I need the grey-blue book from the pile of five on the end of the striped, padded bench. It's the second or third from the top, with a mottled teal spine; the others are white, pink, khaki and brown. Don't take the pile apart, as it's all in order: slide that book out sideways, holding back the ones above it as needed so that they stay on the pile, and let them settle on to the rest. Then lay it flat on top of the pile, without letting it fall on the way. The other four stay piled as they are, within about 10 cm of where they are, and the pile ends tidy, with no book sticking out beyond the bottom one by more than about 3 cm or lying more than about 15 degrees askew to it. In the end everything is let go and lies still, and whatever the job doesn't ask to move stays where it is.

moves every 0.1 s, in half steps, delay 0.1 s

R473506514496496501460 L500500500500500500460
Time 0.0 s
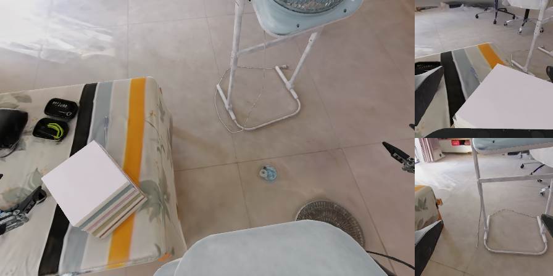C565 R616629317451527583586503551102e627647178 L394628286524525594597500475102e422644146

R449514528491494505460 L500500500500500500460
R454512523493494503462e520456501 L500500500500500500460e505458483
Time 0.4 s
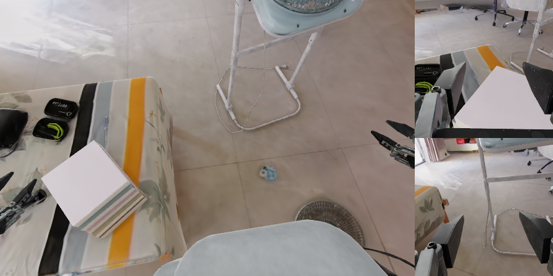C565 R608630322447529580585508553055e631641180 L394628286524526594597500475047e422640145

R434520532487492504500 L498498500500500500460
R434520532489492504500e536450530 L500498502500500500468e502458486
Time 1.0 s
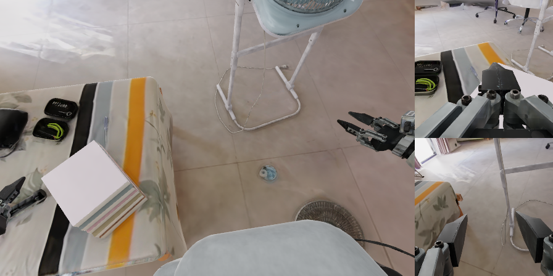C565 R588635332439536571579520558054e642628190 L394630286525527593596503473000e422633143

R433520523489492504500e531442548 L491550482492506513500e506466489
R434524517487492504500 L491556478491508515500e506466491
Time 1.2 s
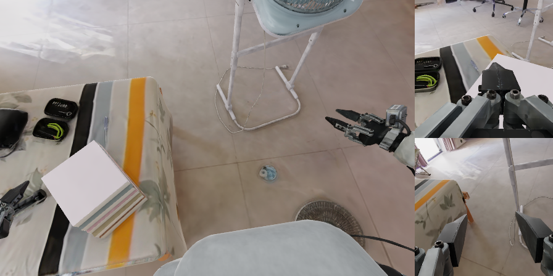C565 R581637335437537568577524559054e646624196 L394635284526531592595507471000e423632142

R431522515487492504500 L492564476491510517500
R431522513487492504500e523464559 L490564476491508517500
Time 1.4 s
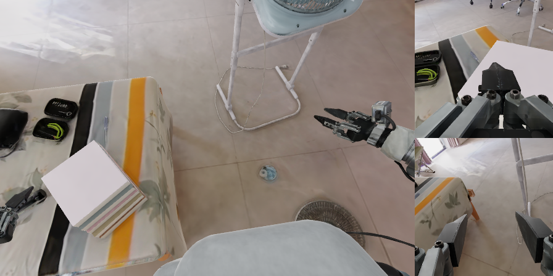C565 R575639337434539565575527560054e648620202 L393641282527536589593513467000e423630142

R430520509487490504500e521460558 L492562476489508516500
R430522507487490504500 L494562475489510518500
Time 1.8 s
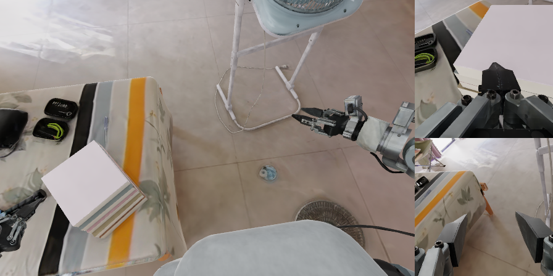C565 R560643339429542557570535562054e652616214 L391654277526547584588523459000e424628141

R429520500487492506500 L496558477491510517500
R435520499487492504500 L497552479491510515500
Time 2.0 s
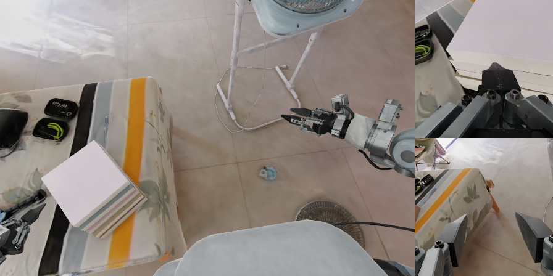C565 R553644340427542553568540562054e654616221 L390661275526551582585528456000e424627141

R460514499493494503500 L500532486494506509500
R468510499495496503500 L508524499
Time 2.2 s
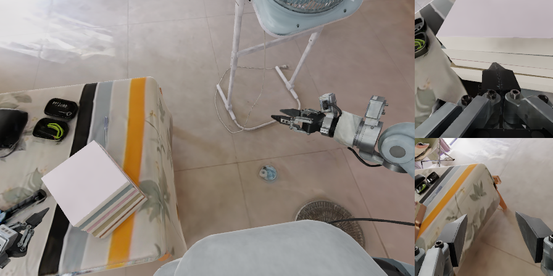C565 R548646340425543550566542562054e654615226 L390664274526554580583530453000e424626141

R467510501493496503500 L515526509
R468512499494496501500 L519524509498504500500
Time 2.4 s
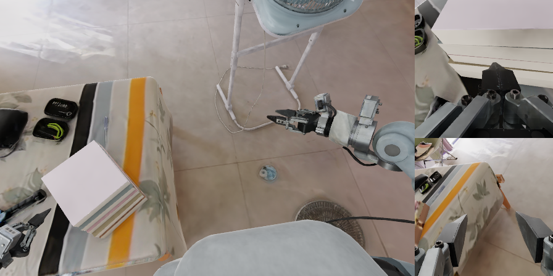C565 R544646340424543548564544563054e654615229 L391667274525555580583530453000e423626141

R476510500494498501500 L517516507
R480508501 L513512506
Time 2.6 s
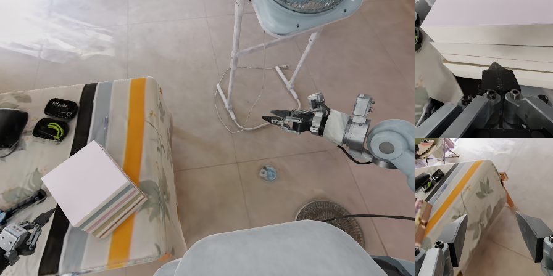C565 R542647340423544547564546562054e655615232 L392669275526556579583530452000e423626141

R484506501498498502500 L511512506
R486506500 L511508506
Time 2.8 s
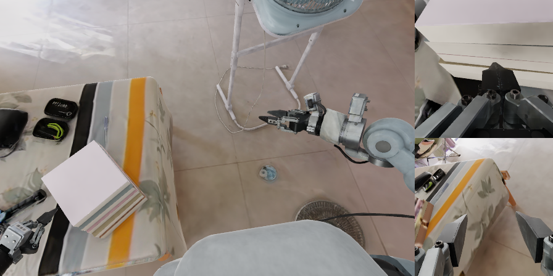C565 R540648340423544546563546562054e655615234 L392671276526556579583530452000e423627141

R490506500498498502500 L512504504
R490506498 L510504504
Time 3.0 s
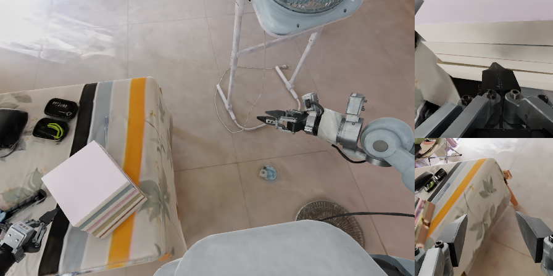C565 R539648340422544545562547562054e655615235 L393672276526556579583530452000e423627141

R490504500496498499500 L510506504502502502500
R490504500 L510506504
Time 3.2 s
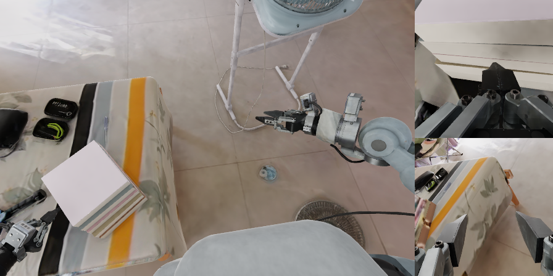C565 R538649340422544544562548562054e655615236 L393672277525556579582531452000e423627141

R494502501 L510502502
L506500499
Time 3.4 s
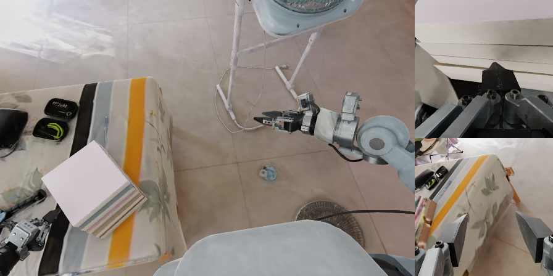C565 R537649340422545544562548562054e655615237 L394673277525556579582531452000e423627141

L506498499
L504498499
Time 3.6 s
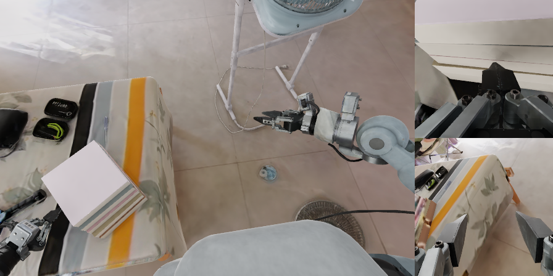C565 R537649340422544544562548562054e655615237 L394673277525556579582531452000e423627141

L504498499
hold
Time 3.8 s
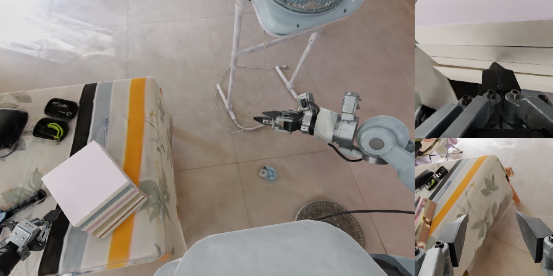C565 R537649340422544544562548562054e655615237 L394673277526556579582531452000e423626141

hold
hold
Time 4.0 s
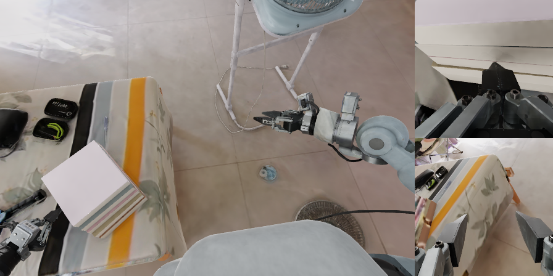C565 R537649340422544544562548562054e655615237 L395673277526555579582531452000e423626141

hold
hold
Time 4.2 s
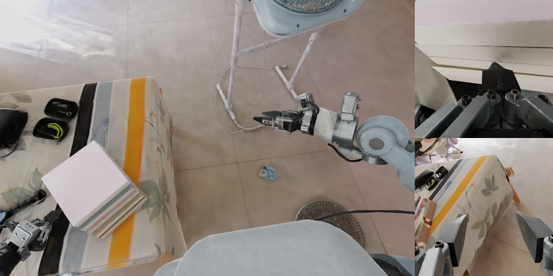C565 R537649340422544544562548562054e655615238 L395673277526555579582531451000e423626141

hold
R478506496493496505500 L505500507
R455510492487492508500 L512500516
R442516492482490509500 L517498517
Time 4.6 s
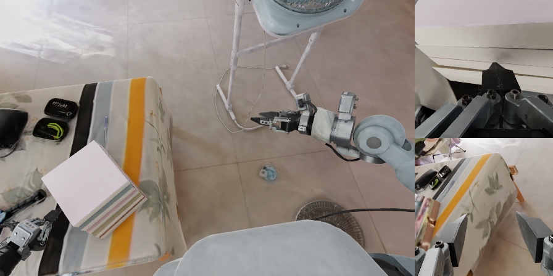C565 R532650339419544539558553562054e654615242 L395673278525555579582531452000e422626141

R436520493480488509500 L518496515
R462516498487492504500 L516496511
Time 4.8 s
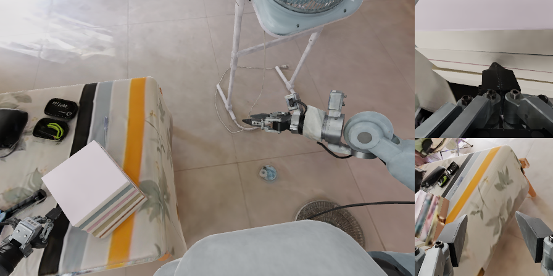C565 R525651338416543532553560560054e653615248 L395673279524556579583531453000e422626141

R464514498487494504500 L520492513
R446516495482490509500 L525488518
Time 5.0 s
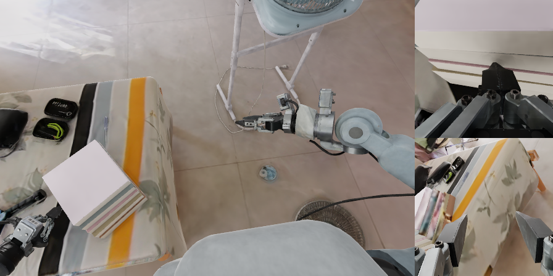C565 R521652337414543529551563558054e652616255 L396673279524556579583531453000e422626142

R460514495487492506500 L524490516
R464514498487494506500 L531488521
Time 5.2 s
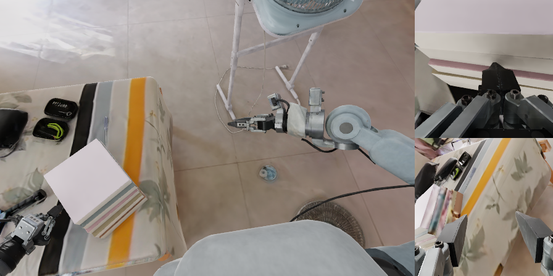C565 R516654336412542523547567557054e651616260 L397672280524556579583531453000e421626142

R444514495482490509500 L538486531
R458512495487492506500e482484550 L536486526
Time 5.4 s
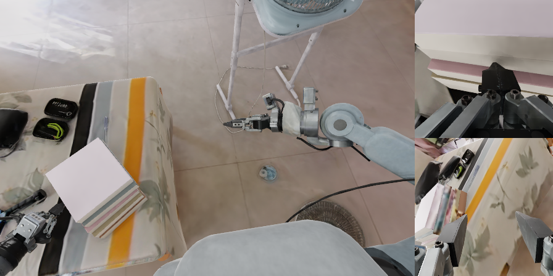C565 R510655335410540517543573554054e649616265 L399671283524556579583531453000e421626142

R462514500487494504500e478480547 L538486527
R446514497483490507500 L539484531
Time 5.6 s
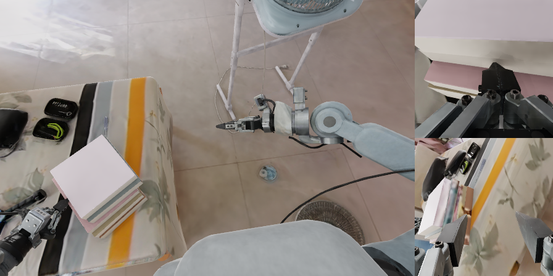C565 R506656335409540513540576551054e646615271 L400671284524556579583531453000e419626143

R460512495489492506500 L538486527
R464514500489494506500 L532488517
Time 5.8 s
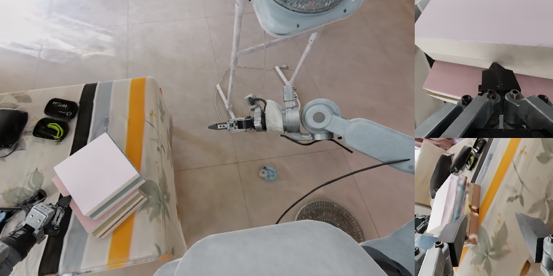C565 R501657334408538508537579549054e643615276 L404670287524556579582531453000e418626144

R444514495482490509500 L524488516
R460512495487492506500e470488548 L522490514
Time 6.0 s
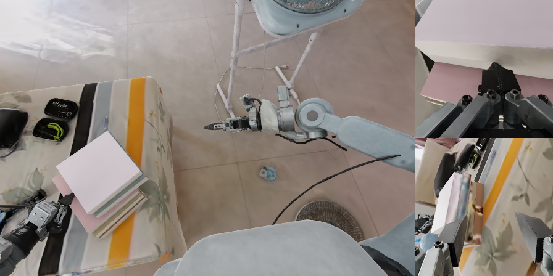C565 R495658333406535502532583545054e641615281 L404669288524556579583531453000e418626144

R467514501489494504500e471484540 L507466497505504497500
R455512501487492506500 L489444482507504493500
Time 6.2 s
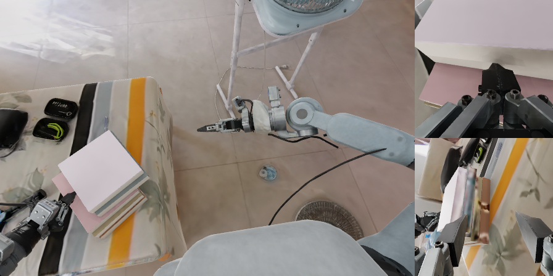C565 R492660333406533499529586543054e637614286 L406667288526555579582530452000e418626144

R456512497487492506500 L477446482509502495500
R462514500487494506500 L482454511509500493500
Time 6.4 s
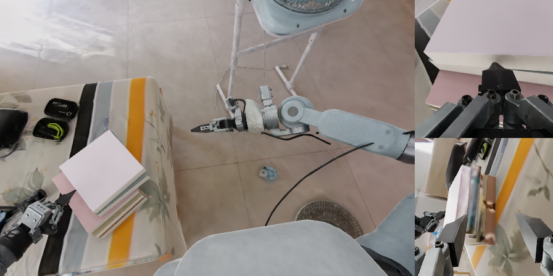C565 R486661332405531494526588539054e633614291 L404661285528552580582530452000e419627144

R454514496485492508500 L500452538510500491500
R456514495485492506500e452490547 L505456543509502493500
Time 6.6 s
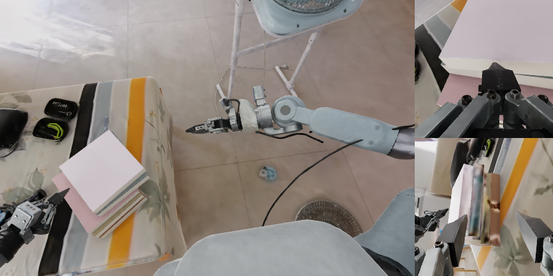C565 R481662331404527489522591535054e629615295 L404656289530549582583528453000e417627145

R460514499487492506500e452484543 L510472552507502495500
R461512502489492506500 L512484565505500495500
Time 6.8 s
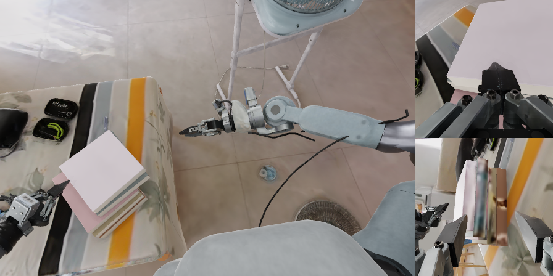C565 R477663330404524485519593531054e624614300 L405653294531546583584528453000e412628148

R459514501487492506500 L519490570505502495500
R473510502491496503500 L511494542
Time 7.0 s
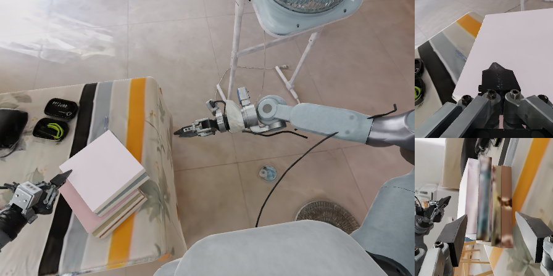C565 R472664329404521480516595527054e620615304 L407652302532543584584528453000e408629152

R469510501491496505500e459492528 L518496539500504498500
R456510499487492508500e441494537 L525492555502504498500
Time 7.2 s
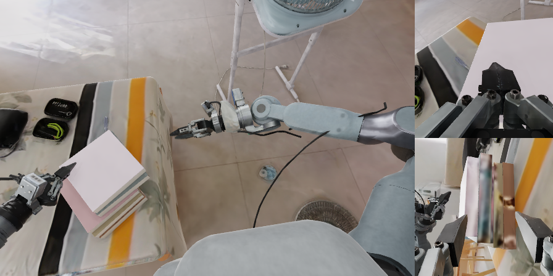C565 R469664329404518478513596524054e615615307 L408651305533543584584527453000e404629155

R456516497487492504500 L531492556502506498500
R451516502485492506500 L528496537495518503500
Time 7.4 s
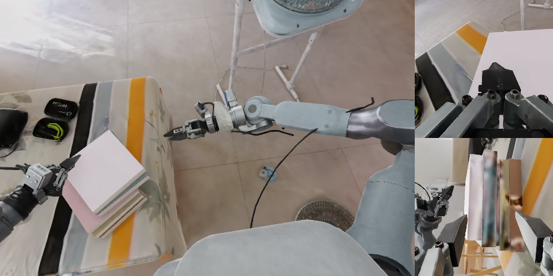C565 R464666328405516474511597520054e609616310 L412650311535542584583527451000e399628160

R440518496480490509500 L524498524490530509500
R460514499487494506500e439502526 L506498515495518507500
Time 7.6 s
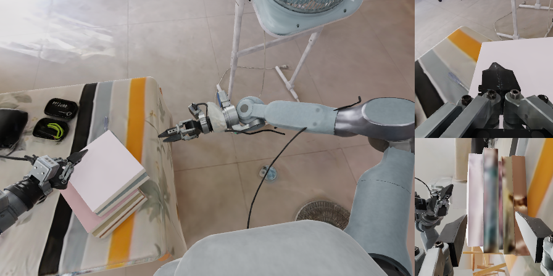C565 R457667327406510469507599513054e602618314 L416650313544546577576527441000e394627165

R461512504489494506500e433498525 L506500513495518507500
R447514503485490508500 L522502514490528511500
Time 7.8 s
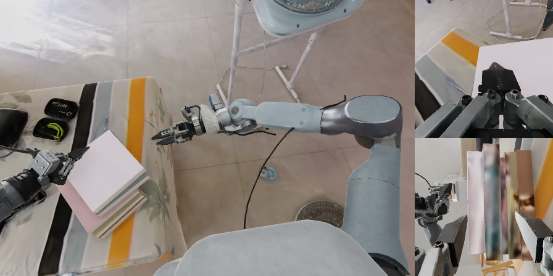C565 R454668327406507467504600509054e595620316 L417650314547548574571528436000e390625171

R460514499489492506500 L512498514495518507500
R469512501491498505500 L513500510495518507500
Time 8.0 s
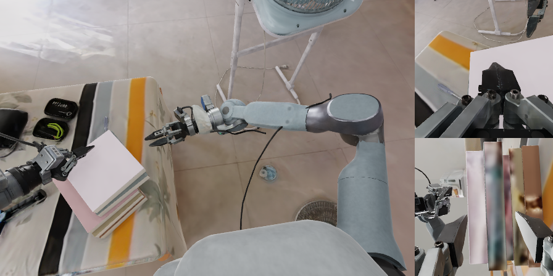C565 R449670325407503463502600504054e589622318 L419650316551551569565529430000e387624176

R461506493491496505500e443500513 L525504510490530511500
R450504469493496503500e441490513 L532498515490534513500
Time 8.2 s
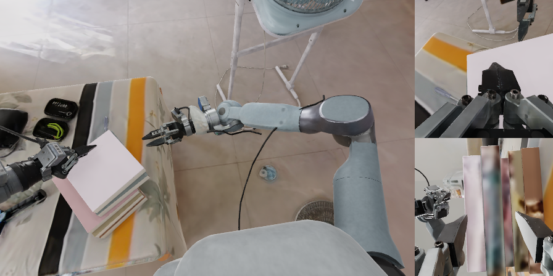C565 R444670325408499462499600499054e584623319 L423650316557556561556528422000e384622182

R455506464 L526498516490532513500
R459502465 L528498515490532513500
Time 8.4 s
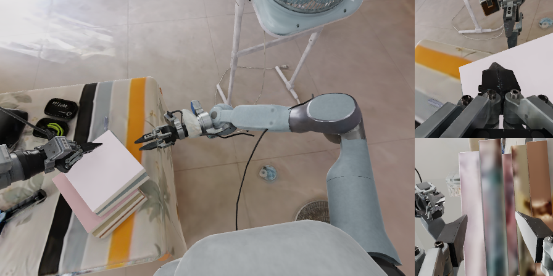C565 R440671322407499462499600500054e579622320 L426650318561561551544527415000e380620191

R457498467 L528500517490532511500
R474498484 L512500512495518505500
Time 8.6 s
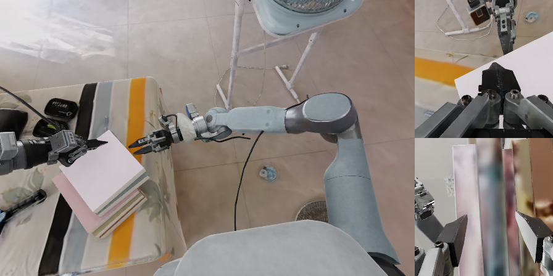C565 R435671318408499462500600499054e577622320 L430650319564565541532526409000e378618199

R476498484 L508500512495516505500
R473500481 L515500507492520509500
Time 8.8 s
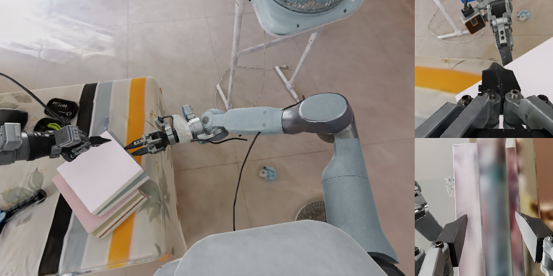C565 R433671318407499462500600499054e575622320 L431651319565566536527525407000e377617205

R471500477 L520498511492520509500
R484500485 L507496507497510504500
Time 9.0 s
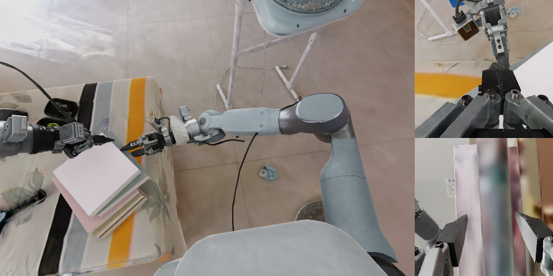C565 R430671316407499462499600499054e573623321 L434651320566570529518522404000e376616210

R486500488e498518498 L505498509497508504500
R484500487e498522498 L505498505497510504500
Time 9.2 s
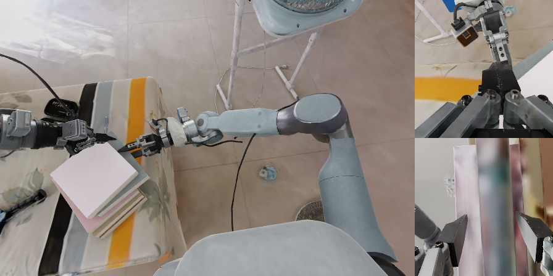C565 R429671315408500462500600500054e573624320 L434651320566570527516522404000e376615213

R486500488 L509496508497512504500
R489500490 L503498507497508504500
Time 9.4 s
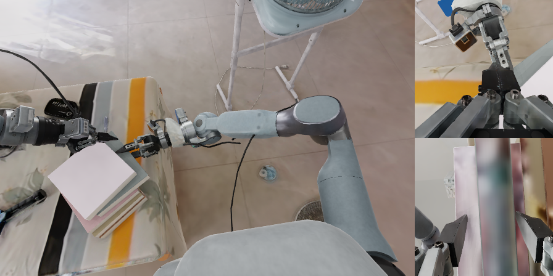C565 R428671315407499462499600499054e573625320 L435651321566571523511521403000e376615216

R489500490 L505498507497506504500
R489500490 L504498503497506504500
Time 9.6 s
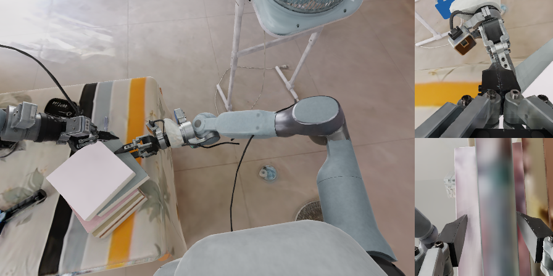C565 R427671314407499462499600499054e572626320 L436651321566572521509520402000e376614219

R490500488 L505498505500506502500
R490500488 L503498505500506502500
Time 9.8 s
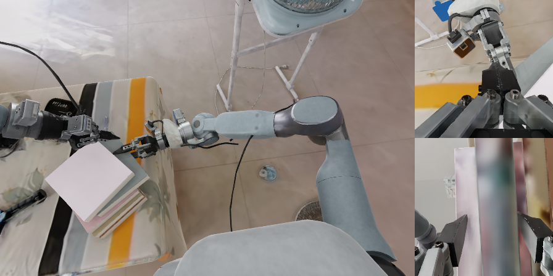C565 R426670314407499462499600499054e571626320 L437651322566573519506520402000e376614220

R491500490e498514498 L502498502
R495500491e500514498
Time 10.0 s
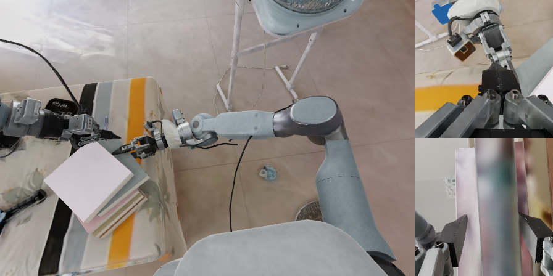C565 R425670313407499462500600500054e571626320 L437650322566573518505519402000e376614221

R499500494 Le501488504
R501500496 Le501488504
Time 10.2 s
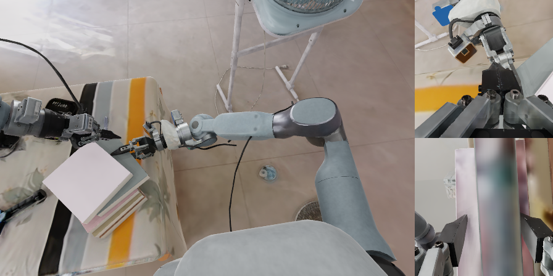C565 R425670313407499462499600499054e571627320 L437650321566573517504519402000e376613222

R501500496 L497498504
R501500496
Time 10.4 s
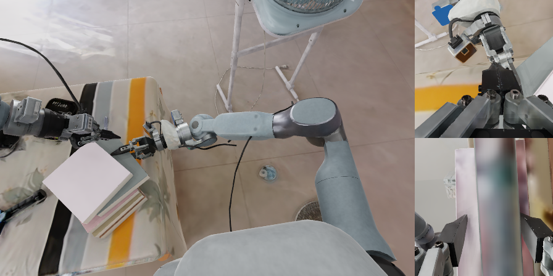C565 R425670313407499462499600499054e571627320 L437650322566573518504520402000e376613222

R501500496
hold
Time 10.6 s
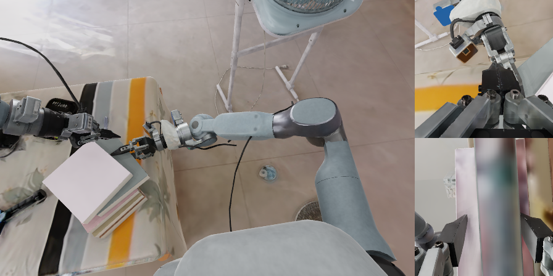C565 R425670313408499462499600499054e571627320 L437650322566573517505519402000e376612222

hold
hold
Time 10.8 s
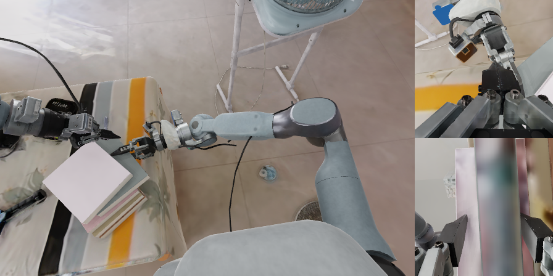C565 R425670313408499462499600499054e571627320 L437650322566574517504519402000e376612222

hold
hold
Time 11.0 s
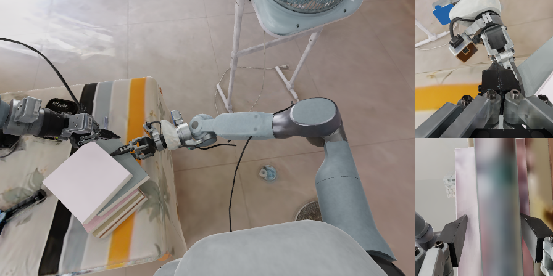C565 R425670313408499462499600499054e571627320 L437650322565574517504519402000e376612222

R500504498500498500460 L502506500492492511540
R500506498500498500460 L504510501487480520540
